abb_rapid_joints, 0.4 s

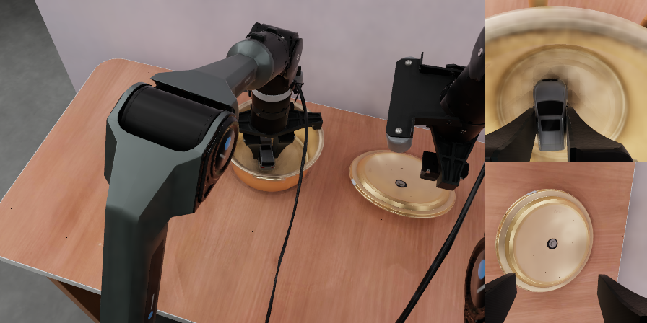R joints 2 105 -87 3 65 -91, 403 -129 143, 20 2 -98, 98 6 20, 74. L joints -9 122 -89 0 64 -30, 408 111 26, -3 1 -100, 39 -92 -2, 28. Camera -27 10 658, 53 17 -83, 31 -95 0
T_ROB_R: MoveAbsJ [1.8,105.0,-87.2,3.1,65.4,-91.2], vmax, fine, tool0;
T_ROB_R: g_MoveTo 74.4;
T_ROB_L: MoveAbsJ [-9.0,122.0,-88.9,0.0,64.2,-30.3], vmax, fine, tool0;
T_ROB_L: g_MoveTo 28.0;

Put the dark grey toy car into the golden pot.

T_ROB_R: MoveAbsJ [2.4,105.5,-88.3,2.3,66.5,-91.1], vmax, fine, tool0;
T_ROB_R: g_MoveTo 74.5;
T_ROB_L: MoveAbsJ [-9.5,123.2,-90.1,-0.4,64.5,-30.6], vmax, fine, tool0;
T_ROB_L: g_MoveTo 0.0;
